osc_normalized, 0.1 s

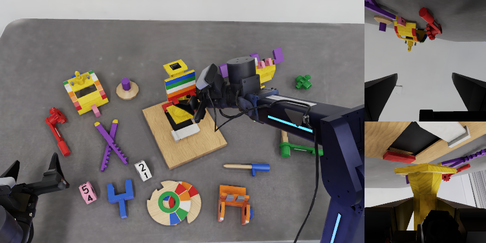R 425 -5 110, 23 88 -42, -93 33 18, 33. L 238 313 122, 97 10 -22, -14 97 -19, 87. Camera 8 -2 700, 51 -2 -86, 0 -100 2

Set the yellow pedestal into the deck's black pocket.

[0.001, 0.006, -0.022, -0.001, 0.002, -0.005, 1.00, 0.000, 0.000, 0.000, 0.000, 0.000, 0.000, -1.00]
